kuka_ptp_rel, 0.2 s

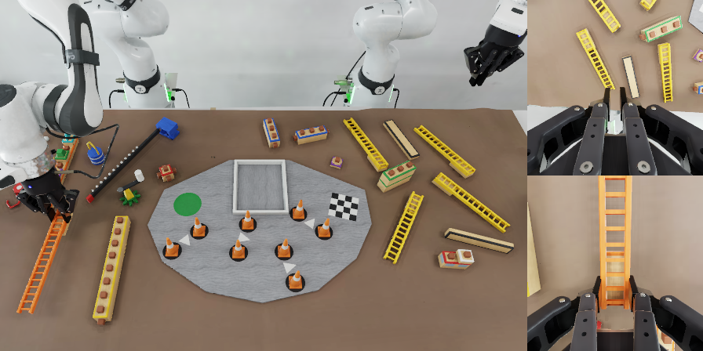R joints 0 9 -12 -128 7 148 -13, 578 -508 63, 18 0 -98, -4 -100 0, 31. L joints 1 -36 8 -132 4 97 6, 355 503 316, 0 0 -100, 6 -100 0, 14. Camera 1055 -45 890, -59 4 -81, 3 100 3

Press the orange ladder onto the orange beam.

R: PTP_REL {A1 -2.57, A2 -3.72, A3 -1.93, A4 -4.19, A5 -0.24, A6 0.38, A7 -4.84}
R: GRIP(0.2)
L: GRIP(13.0)
